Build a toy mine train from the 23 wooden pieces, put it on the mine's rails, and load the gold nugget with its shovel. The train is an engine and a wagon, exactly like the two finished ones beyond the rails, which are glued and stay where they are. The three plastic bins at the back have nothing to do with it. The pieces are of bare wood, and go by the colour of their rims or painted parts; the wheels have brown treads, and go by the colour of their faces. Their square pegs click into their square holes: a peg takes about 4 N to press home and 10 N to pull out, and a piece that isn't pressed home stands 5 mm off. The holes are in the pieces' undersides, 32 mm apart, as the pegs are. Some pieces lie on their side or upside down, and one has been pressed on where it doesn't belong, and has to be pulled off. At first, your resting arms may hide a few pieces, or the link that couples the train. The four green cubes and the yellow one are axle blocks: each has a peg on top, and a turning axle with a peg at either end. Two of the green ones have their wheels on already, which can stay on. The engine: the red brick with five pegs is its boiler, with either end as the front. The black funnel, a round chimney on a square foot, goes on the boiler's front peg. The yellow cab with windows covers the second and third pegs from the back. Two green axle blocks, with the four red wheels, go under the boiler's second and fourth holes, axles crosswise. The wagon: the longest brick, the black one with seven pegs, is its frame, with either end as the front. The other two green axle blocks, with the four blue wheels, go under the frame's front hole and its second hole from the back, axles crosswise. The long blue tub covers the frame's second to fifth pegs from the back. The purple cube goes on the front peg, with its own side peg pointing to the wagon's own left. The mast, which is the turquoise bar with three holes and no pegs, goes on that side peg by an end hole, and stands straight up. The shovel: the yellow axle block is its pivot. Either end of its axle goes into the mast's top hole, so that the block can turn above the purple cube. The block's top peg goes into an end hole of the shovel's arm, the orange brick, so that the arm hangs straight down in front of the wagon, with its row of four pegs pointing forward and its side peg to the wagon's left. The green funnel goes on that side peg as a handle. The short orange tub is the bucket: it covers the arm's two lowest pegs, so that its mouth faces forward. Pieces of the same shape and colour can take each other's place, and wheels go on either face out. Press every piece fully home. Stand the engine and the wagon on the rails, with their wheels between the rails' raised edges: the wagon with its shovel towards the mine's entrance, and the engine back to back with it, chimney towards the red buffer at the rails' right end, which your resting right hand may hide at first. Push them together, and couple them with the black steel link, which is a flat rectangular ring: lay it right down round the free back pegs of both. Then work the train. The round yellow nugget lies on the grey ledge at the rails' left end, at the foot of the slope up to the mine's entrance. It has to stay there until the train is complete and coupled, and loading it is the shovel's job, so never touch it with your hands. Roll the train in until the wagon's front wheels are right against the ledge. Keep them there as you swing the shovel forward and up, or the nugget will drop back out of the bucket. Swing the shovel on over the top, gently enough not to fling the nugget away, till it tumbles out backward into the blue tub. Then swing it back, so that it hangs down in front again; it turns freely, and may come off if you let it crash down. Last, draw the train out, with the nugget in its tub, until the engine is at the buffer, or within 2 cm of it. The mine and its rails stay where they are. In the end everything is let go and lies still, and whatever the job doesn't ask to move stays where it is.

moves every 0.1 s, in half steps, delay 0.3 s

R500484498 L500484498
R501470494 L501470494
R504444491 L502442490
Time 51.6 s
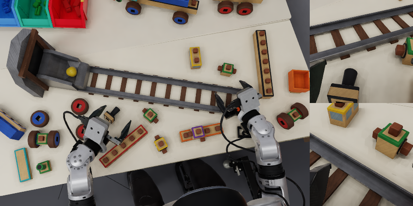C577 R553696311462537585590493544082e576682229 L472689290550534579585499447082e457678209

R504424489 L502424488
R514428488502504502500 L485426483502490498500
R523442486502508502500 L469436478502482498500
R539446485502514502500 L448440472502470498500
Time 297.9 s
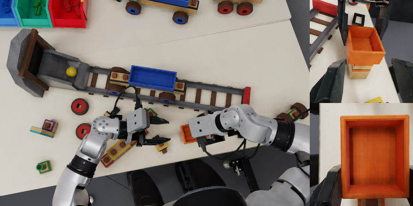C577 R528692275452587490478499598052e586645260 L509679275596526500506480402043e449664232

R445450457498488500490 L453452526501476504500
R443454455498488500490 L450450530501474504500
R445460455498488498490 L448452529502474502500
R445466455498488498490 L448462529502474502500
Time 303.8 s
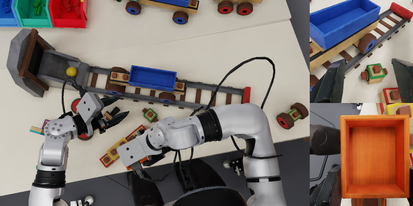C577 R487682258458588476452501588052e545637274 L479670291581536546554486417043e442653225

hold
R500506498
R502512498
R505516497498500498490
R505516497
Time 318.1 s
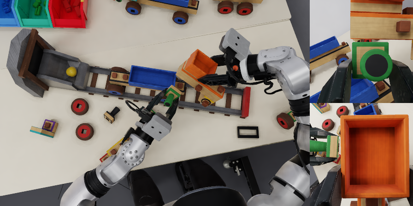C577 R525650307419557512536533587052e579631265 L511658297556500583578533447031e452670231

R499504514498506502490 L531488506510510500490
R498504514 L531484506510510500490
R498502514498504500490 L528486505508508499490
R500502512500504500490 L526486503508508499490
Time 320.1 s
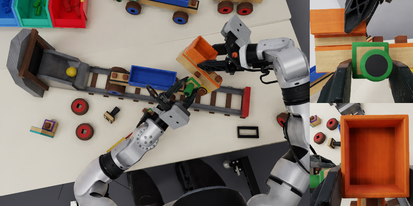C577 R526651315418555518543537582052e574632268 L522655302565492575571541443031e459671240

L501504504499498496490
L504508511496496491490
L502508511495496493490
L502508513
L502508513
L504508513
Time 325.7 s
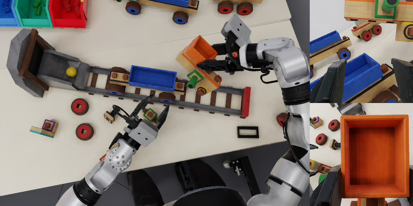C577 R526651315417554517542538582052e574632268 L501662292557501582577532445043e446666220

L426482472493492495500
L425482474493492495500
L422482480494490497500
L420482481494490497500
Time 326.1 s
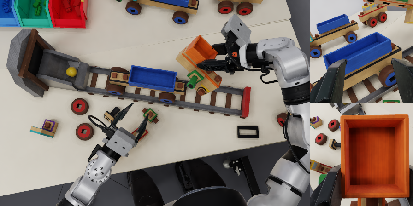C577 R526651315418554517542538582052e574632268 L488663286553509584581525447043e442656208

L420484481494490499500
L418486481494490499500
L416490481494490499500
L414498480490488500500
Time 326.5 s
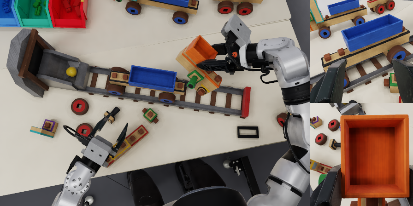C577 R526651315418554517542538582052e574632268 L475664281548516586584519450043e442647199

L414506480488488500500
L412510480486488499500
L412514480486488499500
L412518480484486499500
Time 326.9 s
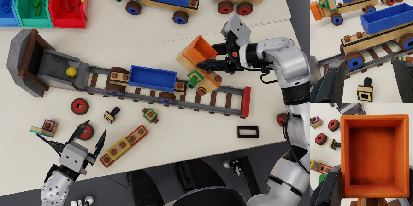C577 R526651315418554517542538582052e574632268 L462664277543521587587515453043e444645193

L410520480484486499500
L413522478484486499500
L412526480484486499500
L412528480484486499500
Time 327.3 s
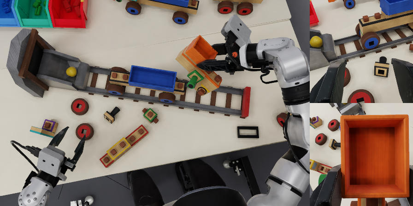C577 R526651315418554517542538582052e574632268 L448667273538529588590510458043e445644191

L416532481482488499500
L416536481482486499500
L422536482482488499500
L432534482484488499500
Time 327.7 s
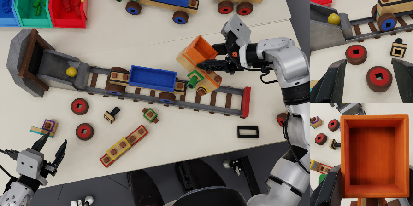C577 R526651315418554517542538582052e574632268 L435672270533537587592506462043e444644193

L442532481486490499500
L458524482489492502500
L466522486491494503500
L470518486491496503500
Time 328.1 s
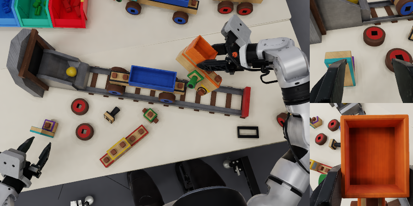C577 R526651315418554517542538582052e574632268 L424677269529543585594502467043e442645198

L471514491493496503500
L472518487491496503500
L476516487491496503500
L476514487491496503500
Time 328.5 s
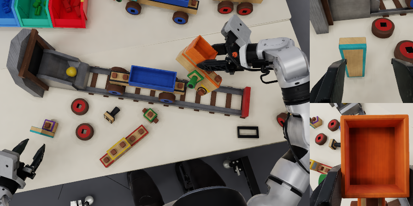C577 R526651315418554517542538582052e574632268 L419679268527546585595501469043e441647201

L478514488494496501500
L480512488494496501500
L484510489494496501500
L490506490495498503500
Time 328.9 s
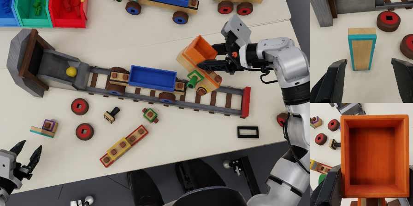C577 R526651315418554517542538582052e574632268 L416681268526548584595500470043e441648204

L491502492
L493500493
L491500492
L493500495
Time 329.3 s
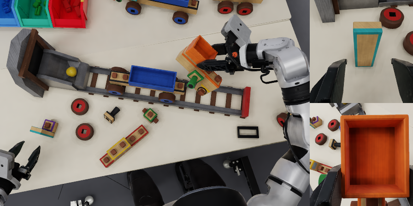C577 R526651315418554517542538582052e574632268 L415683267526549583596499471043e441649205

L496496499
hold
hold
hold
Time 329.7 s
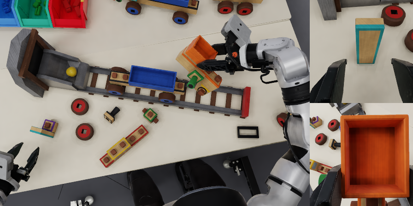C577 R526651315418554517542538582052e574632268 L414683266525550583596500471043e441649205

hold
L501500506500498500505
L504504511500498500505
L508506514
L508510514
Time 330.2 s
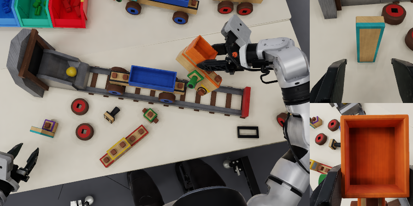C577 R526651315418554517542538582052e574632268 L414683266525551583596500471044e441649205

L508512514
L508516512
L508518510498502498500
L510518512
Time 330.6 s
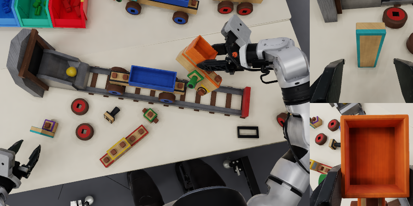C577 R526651315418554517542538582052e574632268 L415683268524550583596501472047e441649205

L508516512
L506518509
L506516511
L506516511
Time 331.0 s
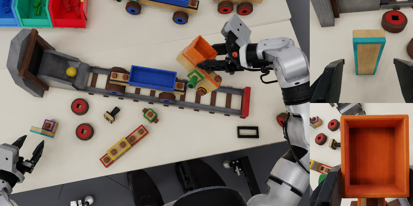C577 R526651315418554517542538582052e574632268 L416684271526549583596500470047e441651207

L506516511
L506518511
L506516513
L506518511
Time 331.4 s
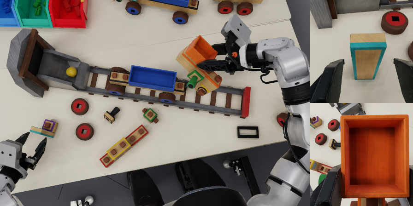C577 R526651315418554517542538582052e574632268 L417686274526549583595500470047e441652208

L506518511
L506518511
L505512507
L502510502
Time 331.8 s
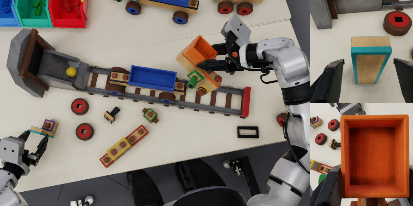C577 R526651315418554517542538582052e574632268 L418687276525549583596500471047e441653210

L502506500
L502506500
L504506501
L504506501
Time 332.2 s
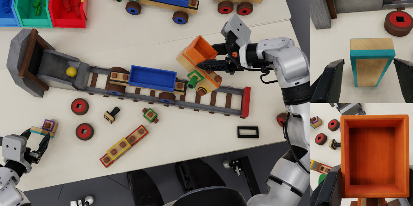C577 R526651315418554517542538582052e574632268 L418688277525550583596500471047e441654211

L504504501
hold
hold
hold
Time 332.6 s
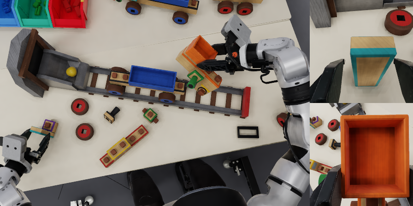C577 R526651315418554517542538582052e574632268 L418689277525550583596500471047e441655211

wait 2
L500500500500500500460
L500500500500500500460
L500500500500500500466
L500500500500500500470
L500500500500500500470
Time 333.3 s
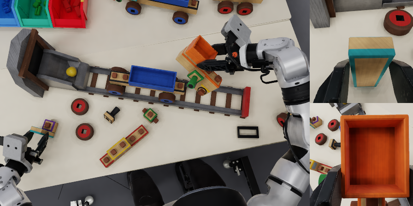C577 R526651315418554517542538582052e574632268 L418689277525550583596500471033e441655211

L500500500500500500470
L500492500
L500484500
L500468500
L498454502
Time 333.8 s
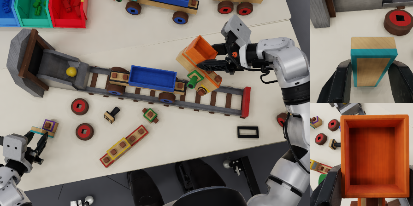C577 R526651315418554517542538582052e574632268 L418689277525550583596500471031e441654211

L512454502513502508490
L528462501520504514490
L551460501531510522490
L559444509542514528490
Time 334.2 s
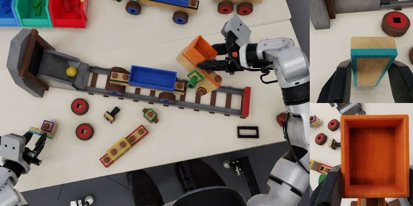C577 R526651315418554517542538582052e574632268 L418686276525552582596500471031e441652209

L567438512545516531490
L567438512547516531490
L566444508545514533490
L564450504543512534490
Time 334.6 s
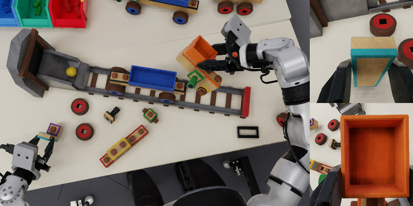C577 R526651315418554517542538582052e574632268 L426684273523546586593514467031e442649200

L567454502541512534490
L567458500541512534490
L567460502538512535490
L567464502536510535490
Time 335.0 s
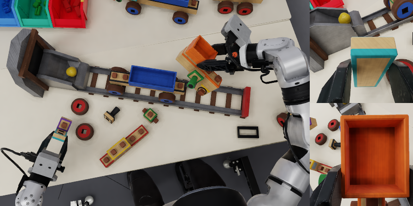C577 R526651315418554517542538582052e574632268 L437677273523530593586538466031e445650193

L570466509532510536490
L569468512532508536490
L571474521527506540490
L568476529523504541490
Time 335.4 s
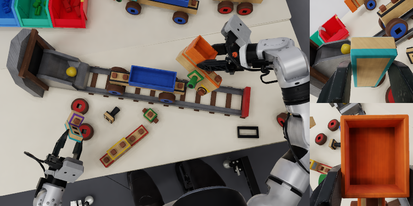C577 R526651315418554517542538582052e574632268 L448671274524515596574561472031e447652189

L569476537517502542490
L567478543511502541490
L549486531505500529490
L547490531503498527490
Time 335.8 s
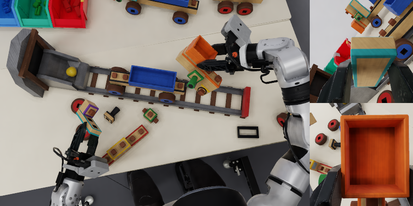C577 R526651315418554517542538582052e574632268 L460666279526505596556580481031e447654191

L553488534503496529490
L553486532503498529490
L556496526501498529490
L560500527501498531490
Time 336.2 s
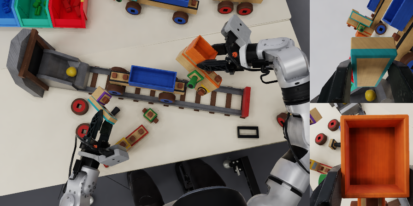C577 R526651315418554517542538582052e574632268 L470662286526505596539591484031e443655200

L560498525503498529490
L561508521503496529490
L565510520504496531490
L566504518507498530490
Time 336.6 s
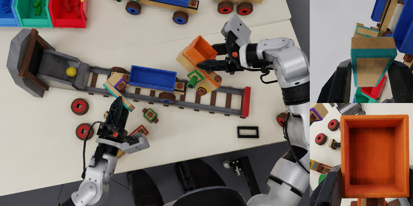C577 R526651315418554517542538582052e574632268 L482658293526505596522597489031e442657214

R505488507505504497490 L566508516509498530490
R510476512509508496490 L568510518511496530490
R513472517511510494490 L564508520513496529490
R520476524514512492490 L564514518515496529490e566518563
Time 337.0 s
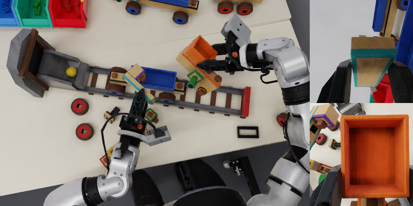C577 R526651315418554518542538582052e574631268 L494658297526507596505600492031e447660232

R523480531516512493490 L565518520517494530490e572526550
R526484533516514493490 L567508520521494528490
R521496528516514493490 L563510522521494528490
R516506521516512493490 L557516521520494524490
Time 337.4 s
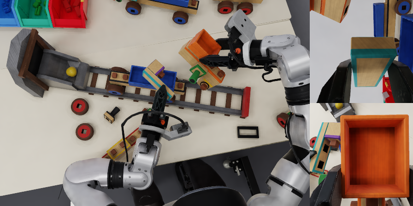C577 R527647317420555525547531582052e574629268 L507661300524506597488599497031e457662246

R510508514515508495490 L551518519516496521490e556532504
R501502508513504496490 L543510518515496517490e545530496
R499498506511504498490 L530498512514498513490
R498500502508504499490 L529492509513498508490
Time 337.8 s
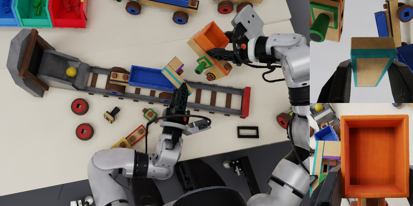C577 R532647322426557536556522580052e575629267 L518666304521502598472596504031e470666252

R494502497508504501490 L525494507511500506490
R493502495508502501490 L528498505509500506490
R491500494506500501490 L524498504509500506490
R492498497506500501490 L524498502507502505490e521514494
